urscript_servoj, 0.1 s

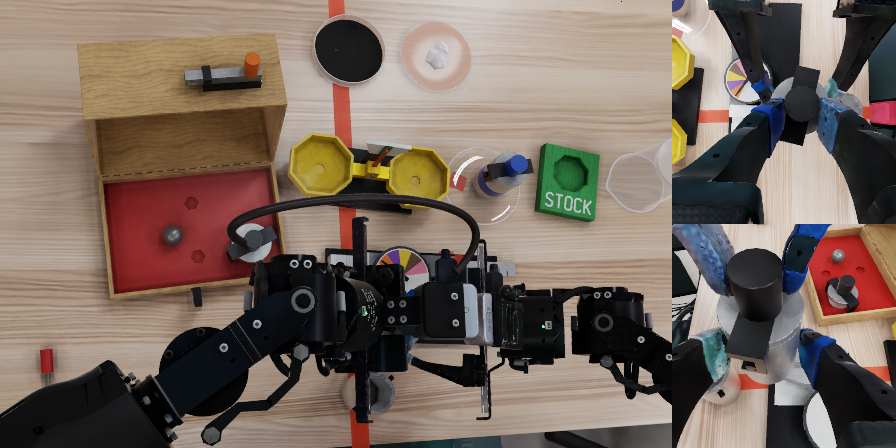R joints 26 47 -71 86 20 35 14, 202 -6 131, 4 90 -44, 100 -5 0, 40. L joints -32 -42 57 110 -48 -35 53, 202 1 175, -1 -62 -79, -100 2 0, 20. Camera 152 207 873, 20 -20 -96, -4 -98 20
servoj([0.4552, 0.8239, -1.2311, 1.4924, 0.3408, 0.6139, 0.2523]) # right
rq_move(143) # right
servoj([-0.5589, -0.7267, 0.9935, 1.9280, -0.8445, -0.6152, 0.9321]) # left
rq_move(199) # left

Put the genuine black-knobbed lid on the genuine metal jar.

servoj([0.4589, 0.8261, -1.2321, 1.4918, 0.3389, 0.6278, 0.2569]) # right
rq_move(255) # right
servoj([-0.5632, -0.7256, 0.9982, 1.9308, -0.8468, -0.6253, 0.9387]) # left
rq_move(255) # left
